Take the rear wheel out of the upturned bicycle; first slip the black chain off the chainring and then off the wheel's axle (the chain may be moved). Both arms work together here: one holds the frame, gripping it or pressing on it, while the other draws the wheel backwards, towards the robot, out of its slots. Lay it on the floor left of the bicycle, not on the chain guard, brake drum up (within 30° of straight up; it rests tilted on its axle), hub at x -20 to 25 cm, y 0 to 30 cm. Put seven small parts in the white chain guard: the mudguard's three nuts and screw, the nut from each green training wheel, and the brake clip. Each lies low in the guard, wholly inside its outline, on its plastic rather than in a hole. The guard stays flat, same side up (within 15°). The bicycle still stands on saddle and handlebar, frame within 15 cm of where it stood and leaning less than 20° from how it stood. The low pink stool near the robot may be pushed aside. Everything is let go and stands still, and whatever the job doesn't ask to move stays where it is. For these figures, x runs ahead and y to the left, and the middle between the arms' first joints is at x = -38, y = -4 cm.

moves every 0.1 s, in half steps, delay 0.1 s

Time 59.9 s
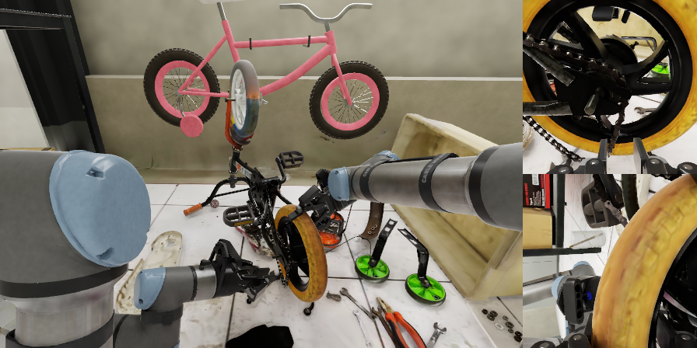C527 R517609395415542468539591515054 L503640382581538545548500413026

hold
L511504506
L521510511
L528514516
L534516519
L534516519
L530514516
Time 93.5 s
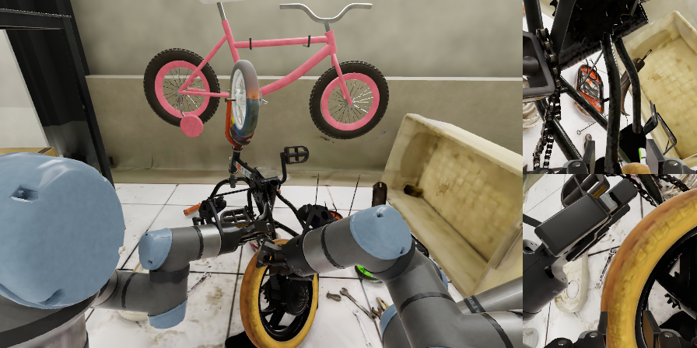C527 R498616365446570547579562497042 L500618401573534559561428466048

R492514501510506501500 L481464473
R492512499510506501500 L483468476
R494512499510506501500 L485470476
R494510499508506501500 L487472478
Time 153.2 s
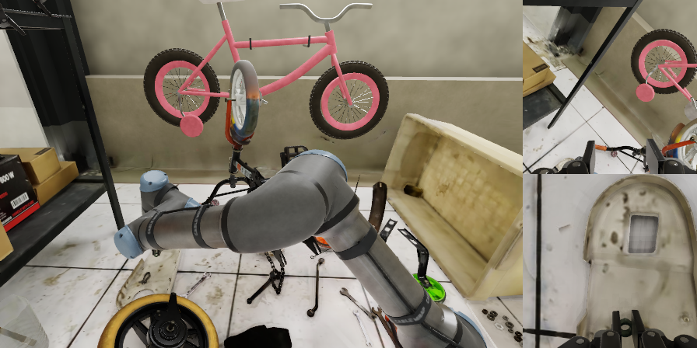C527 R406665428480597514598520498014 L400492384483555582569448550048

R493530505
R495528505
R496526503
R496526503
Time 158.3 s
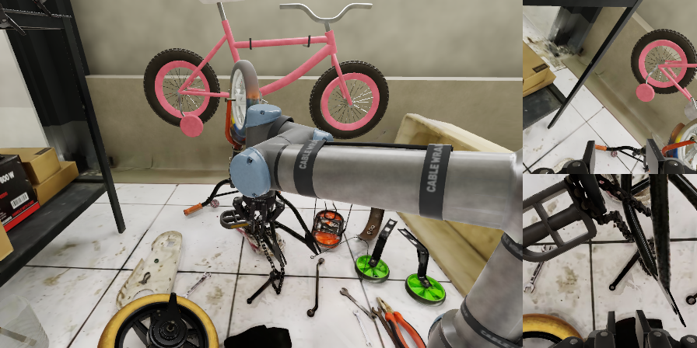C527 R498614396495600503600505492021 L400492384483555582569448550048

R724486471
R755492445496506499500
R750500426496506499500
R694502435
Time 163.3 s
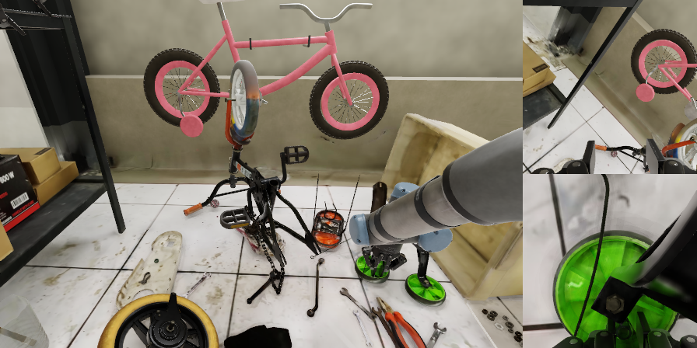C527 R590672410492600501598508483021 L400492384483555582569448550048

R500500500500500500478
R500500500500500500478
hold
R500500500500500500485
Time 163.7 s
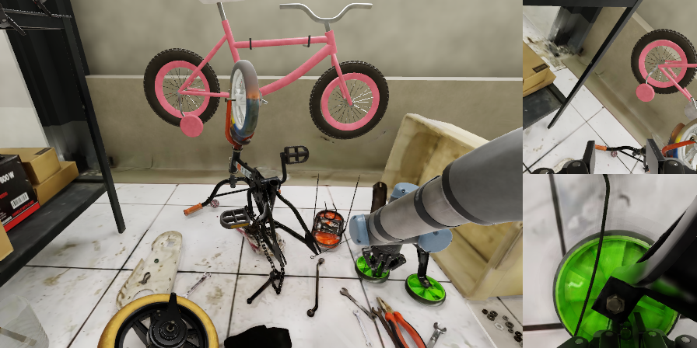C527 R590672410492600501598508483015 L400492384483555582569448550048

R500500500500500500485
R500500500500500500485
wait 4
R502470500
R502438500
R502400500
R502372502
R473362503
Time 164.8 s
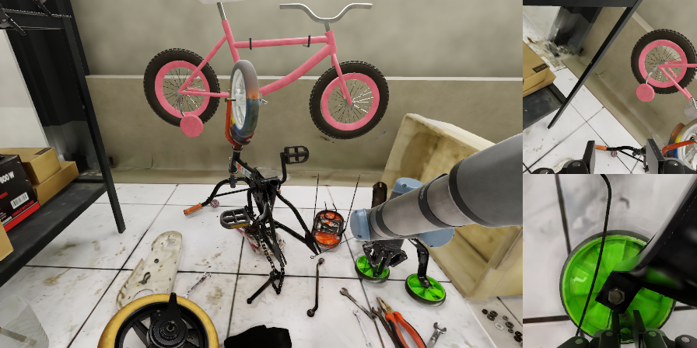C527 R590666410492600501598508483015 L400492384483555582569448550048

R443358501502498500490
R405366501504498501490
R377372502504496503490
R357380501506496503490
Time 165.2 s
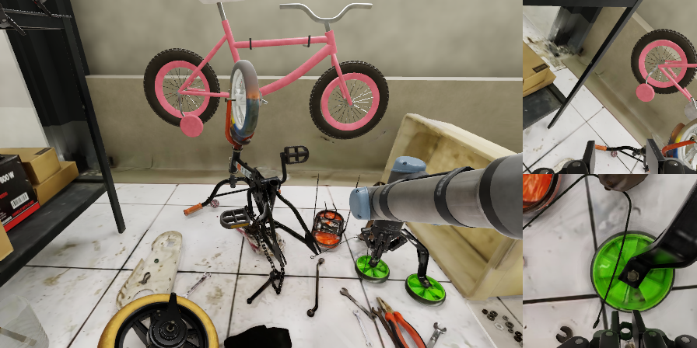C527 R584650411492600501598508484015 L400492384483555582569448550048

R387410501
R381412500504496503490
R375412499504496503490
R361404502506496503490
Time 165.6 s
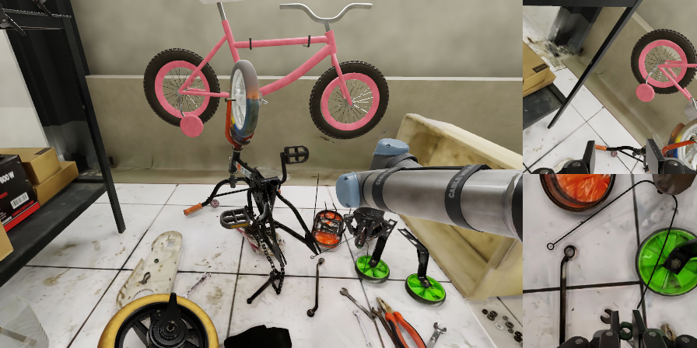C527 R569638411491600503598510485015 L400492384483555582569448550048

R348396502506496503490
R383418501
R379416500
R375412499504498503490
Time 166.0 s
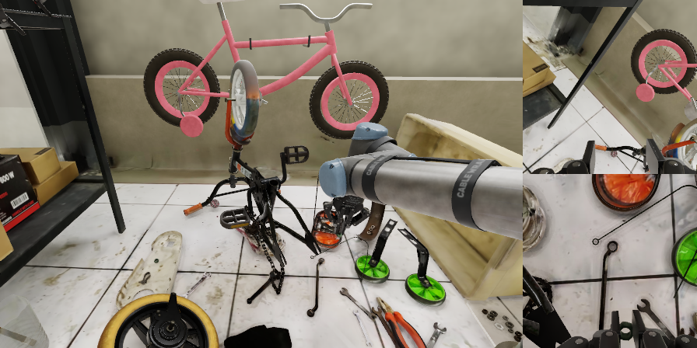C527 R553627411490599505599511487015 L400492384483555582569448550048

R363404500506496503490
R351396500506496503490
R383418501504496503490
R379414500504496503490
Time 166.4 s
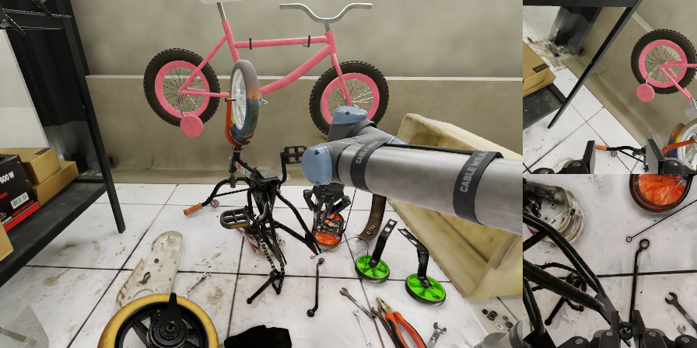C527 R537617411489599506599512489015 L400492384483555582569448550048

R375412501504496503490
R361406502504496503490
R350398502506496503490
R383420501
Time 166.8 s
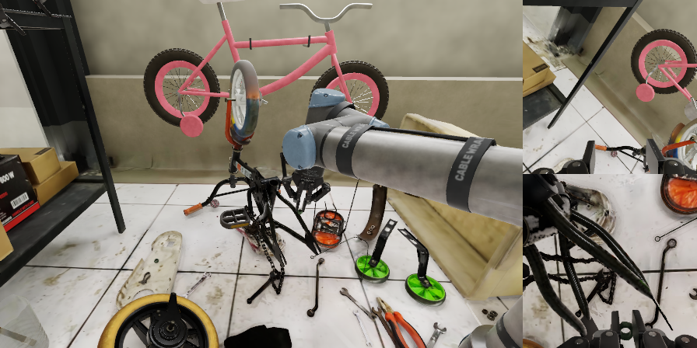C527 R521606412487599507599513490015 L400492384483555582569448550048

R379418500
R375416499504498503490
R363406502504498503490
R367410500
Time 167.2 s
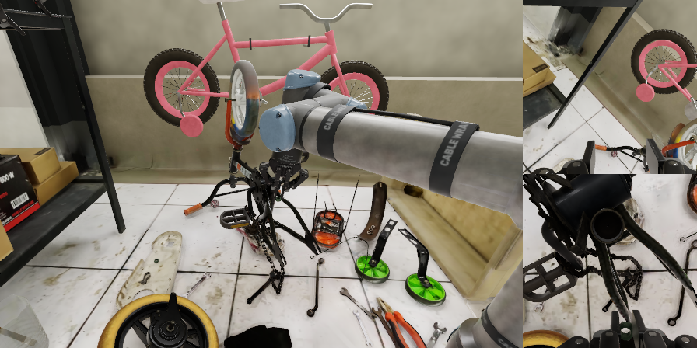C527 R506596412486599509599514492015 L400492384483555582569448550048

R375414501504496503490
R409438500
R441460500
R468478500
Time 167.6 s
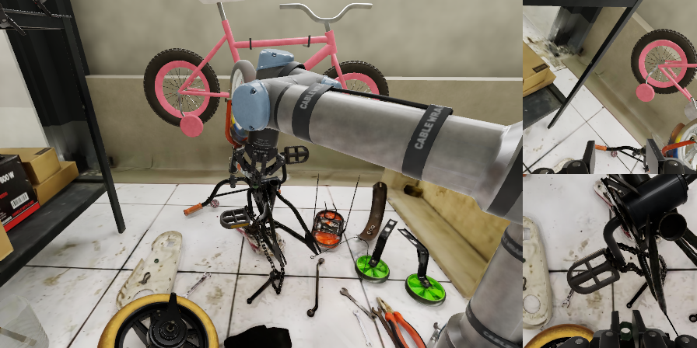C527 R491586412485598510599515493015 L400492384483555582569448550048

R484488500
R494494499
R498496500
hold
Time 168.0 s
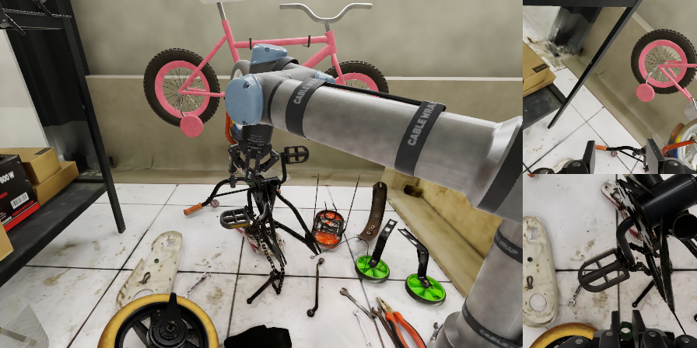C527 R488584412485598510599516494015 L400492384483555582569448550048

hold
R487506506
R450532524
R395572549502500500490
R333624573504500503490
R278678587504498503490
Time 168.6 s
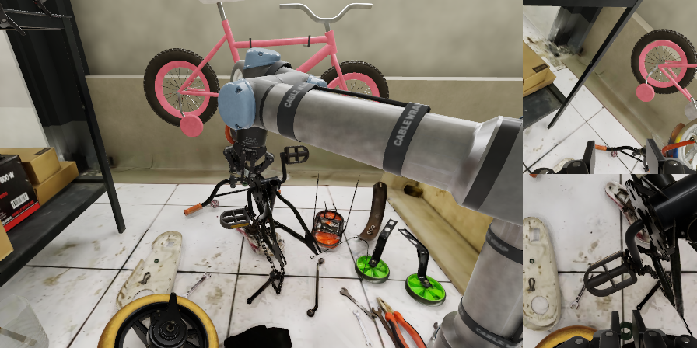C527 R483588414485598511599516494015 L400492384483555582569448550048

R313654570
R287694566503498504490
R345648544
R317690542
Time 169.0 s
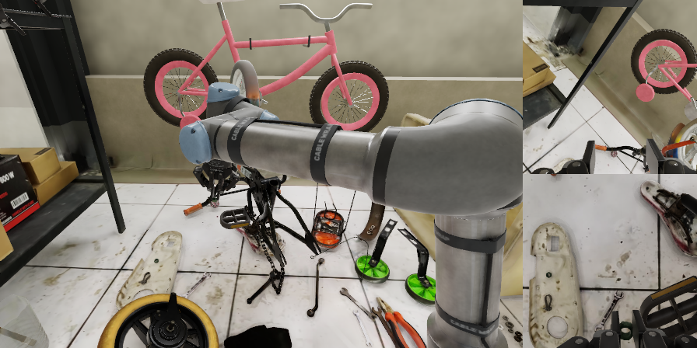C527 R459607424484598512598517495015 L400492384483555582569448550048

R363648528
R335692524503498504490
R324726517503498504490
R358688509
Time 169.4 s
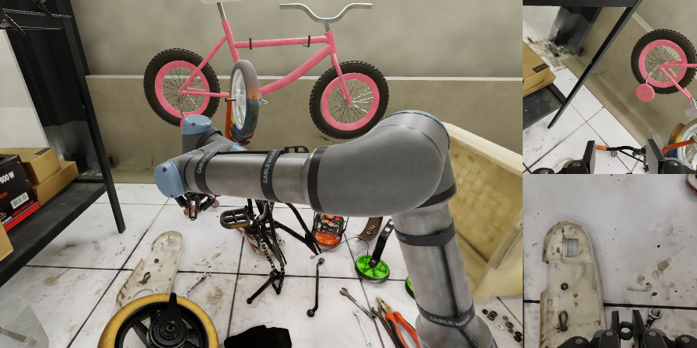C527 R440628428483598513598518495015 L400492384483555582569448550048

R361702502
R380688494502498502490
R402658491
R432614493
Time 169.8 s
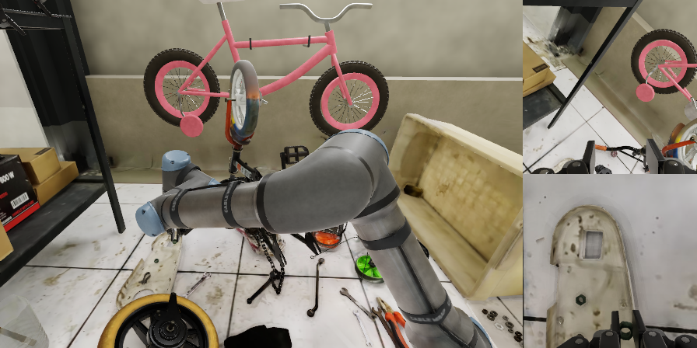C527 R422652429481597513598519496015 L400492384483555582569448550048

R458570494
R478538497
R488518498
R496506499
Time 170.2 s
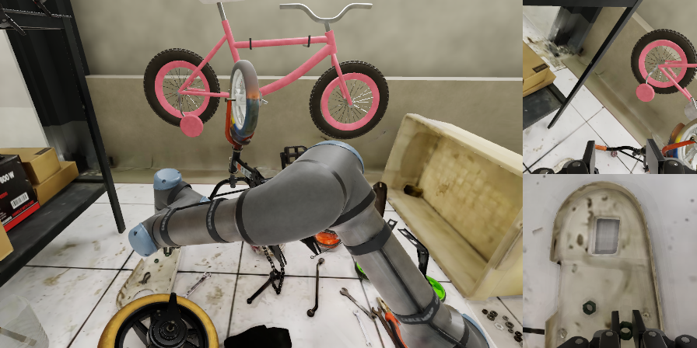C527 R416663428481597514598520497015 L400492384483555582569448550048

hold
R504494501
R504492501
R504492501
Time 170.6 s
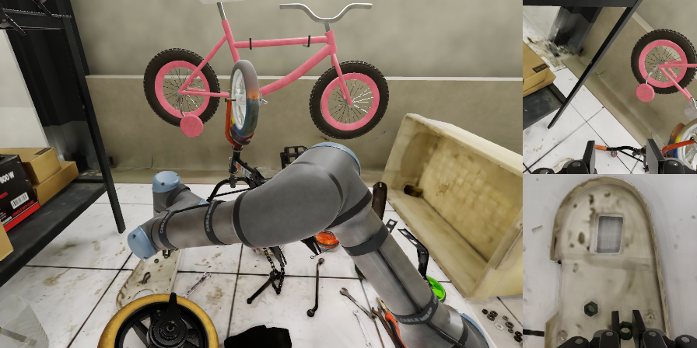C527 R415665428481597514598520497015 L400492384483555582569448550048

R504492501
R504492501
R504492501
R504492501
R504492501
R504494503
R504496503
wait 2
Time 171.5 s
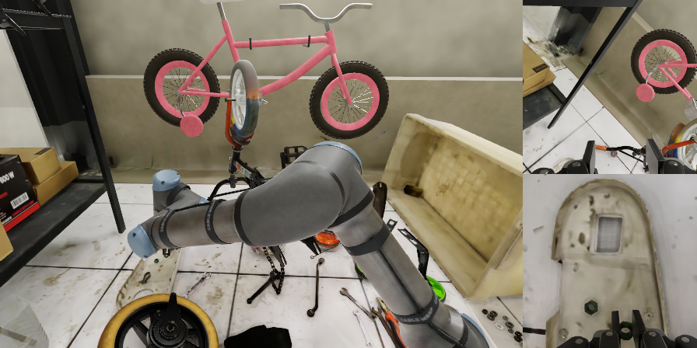C527 R415664428481597514598520497015 L400492384483555582569448550048

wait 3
R498514502
R496524503
R494530503
R492538503
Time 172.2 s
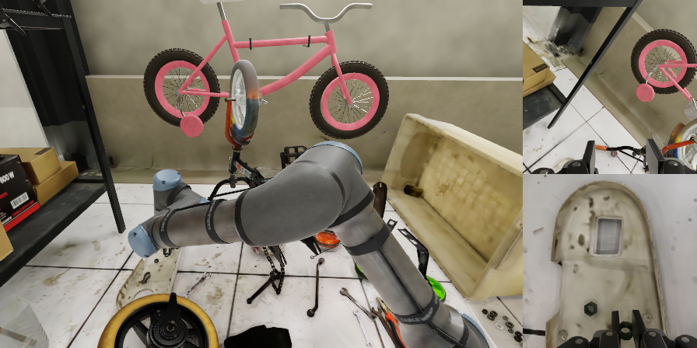C527 R415664428481597514598520497015 L400492384483555582569448550048

R492536503
R492532503
R494530503
R494528503
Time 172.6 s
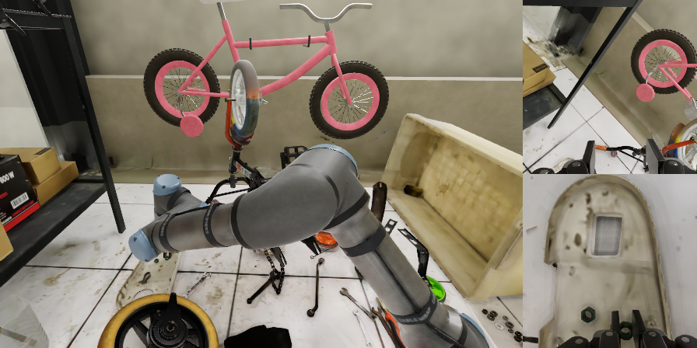C527 R415668428481597514598520497015 L400492384483555582569448550048

R494522503
R496516501
R496510501500500500514
R498506502500500500505
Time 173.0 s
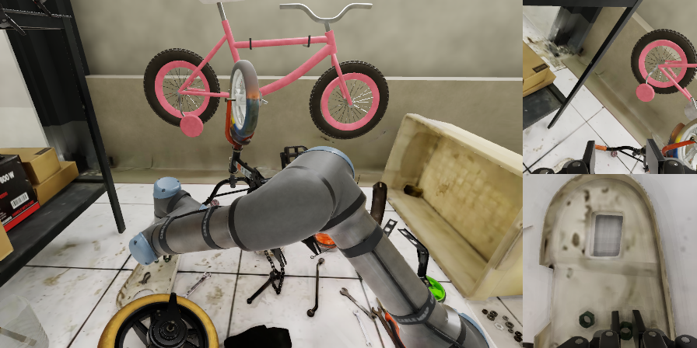C527 R414670429481597514598520497015 L400492384483555582569448550048

R498504500500500500505
R498504500500500500505
R498504500
R498504500
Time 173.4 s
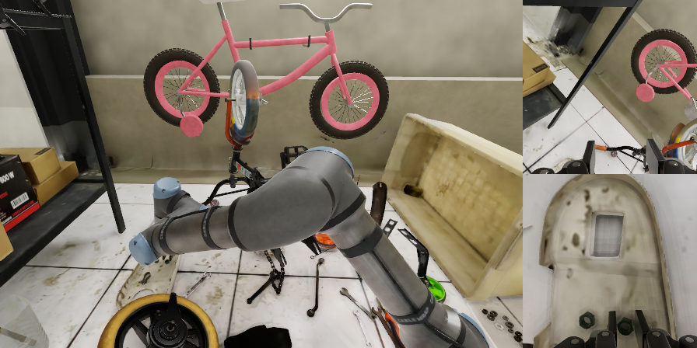C527 R414670429481597514598520497020 L400492384483555582569448550048

R498504500
R500504500
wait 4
R509472493
R518444484
R548416460498500498500
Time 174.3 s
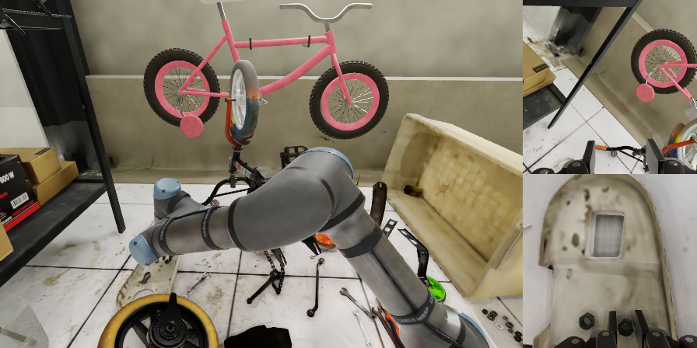C527 R414670429481597514598520497019 L400492384483555582569448550048

R571394439497500496500
R594386418495500493500
R609384406495500493500
R587412423495500493500
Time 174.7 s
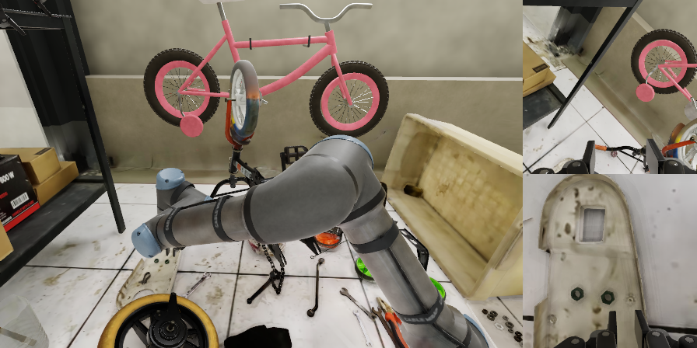C527 R422659423482598513598518496019 L400492384483555582569448550048

R593412420495500493500
R596412414495500493500
R607402405495500491500
R616396398493500491500
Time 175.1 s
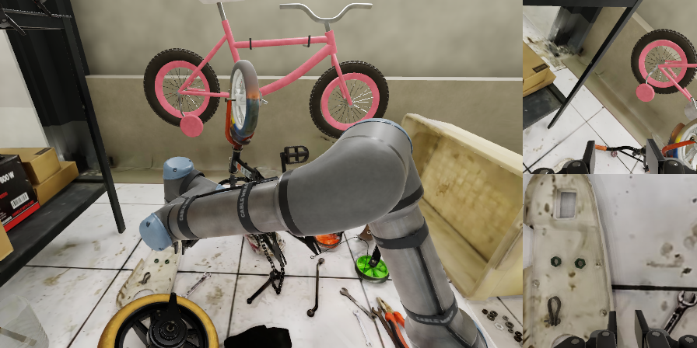C527 R433648413485598510599515496019 L400492384483555582569448550048

R591418419495500493500
R596416418495500493500
R598414414495500493500
R607404405493500491500
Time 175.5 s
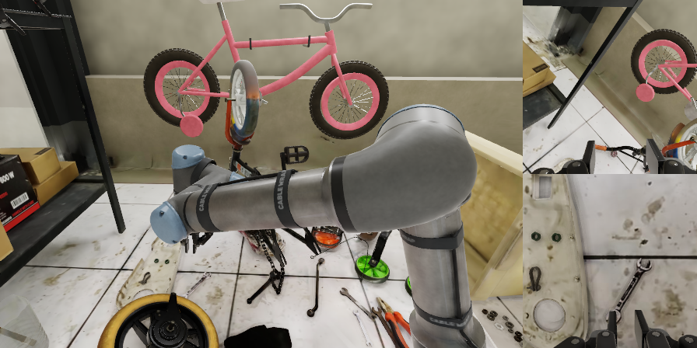C527 R445638402489599508599512496019 L400492384483555582569448550048

R616396398493500491500
R591418419495500493500
R596416418495500493500
R598414414495502493500
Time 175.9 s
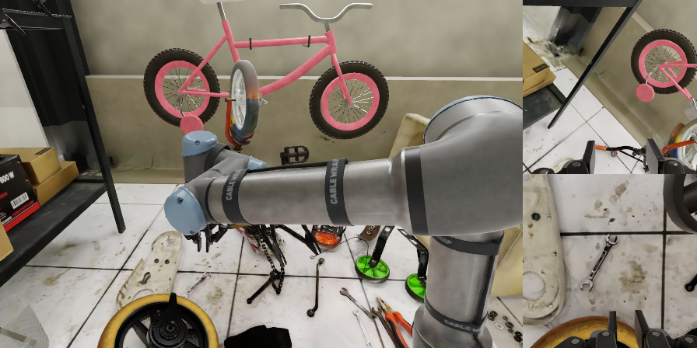C527 R458626392492600506600508495019 L400492384483555582569448550048

R609406406493502491500
R618398399493502491500
R593420420495500493500
R584428428495500493500
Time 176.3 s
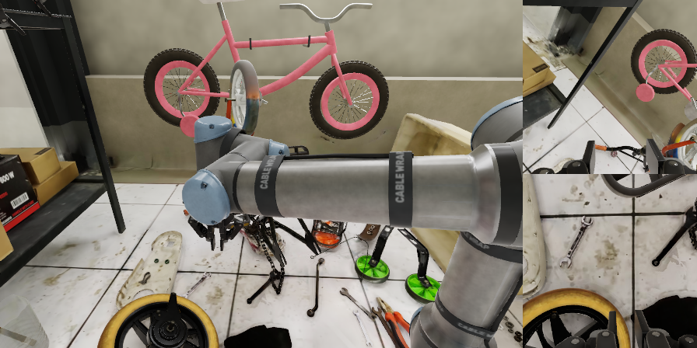C527 R470616381495600503600505494019 L400492384483555582569448550048

R575436435497500494500
R555452451
R539468467
R523480481
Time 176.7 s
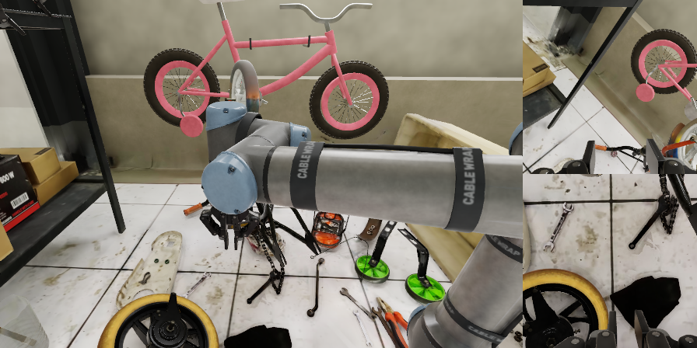C527 R479608373498600501600502494019 L400492384483555582569448550048

R511490489
R507494495
R503496496
R503498496
